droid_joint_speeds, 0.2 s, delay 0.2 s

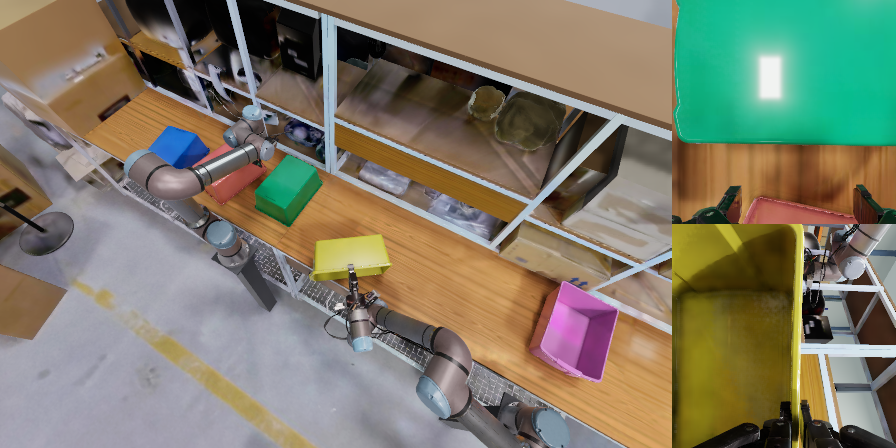R joints 174 -27 67 -228 -135 86, 148 138 222, 79 61 8, -6 -5 100, 9. L joints 85 -96 115 -109 -91 -94, 438 790 195, 0 -1 -100, -100 1 0, 88. Camera -303 -58 1479, 41 25 -88, 51 -86 0

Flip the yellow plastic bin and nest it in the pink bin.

[-0.09, -0.34, 0.39, 0.38, 0.20, 0.26, 1.00, 0.00, 0.00, 0.00, 0.00, 0.00, 0.00, 0.00]
